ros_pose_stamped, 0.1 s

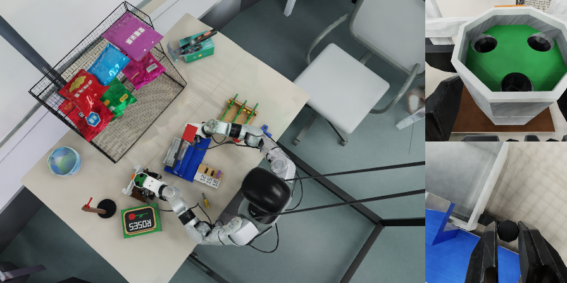R 405 -84 34, 44 35 -82, 62 -79 -1, 17. L 443 211 71, 88 21 -43, 23 -97 -1, 76. Camera 93 189 1331, 17 -23 -96, -80 -60 0
right_pose: {position: {x: 0.4045, y: -0.0840, z: 0.0342}, orientation: {x: -0.903, y: -0.310, z: -0.279, w: 0.101}}
right_gripper: {position: 0.0171}
left_pose: {position: {x: 0.4433, y: 0.2112, z: 0.0706}, orientation: {x: -0.840, y: -0.095, z: -0.529, w: 0.066}}
left_gripper: {position: 0.0759}

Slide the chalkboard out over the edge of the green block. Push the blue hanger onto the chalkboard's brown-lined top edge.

right_pose: {position: {x: 0.4046, y: -0.0851, z: 0.0306}, orientation: {x: -0.904, y: -0.308, z: -0.280, w: 0.097}}
right_gripper: {position: 0.0321}
left_pose: {position: {x: 0.4317, y: 0.2090, z: 0.0751}, orientation: {x: -0.841, y: -0.093, z: -0.528, w: 0.070}}
left_gripper: {position: 0.0806}
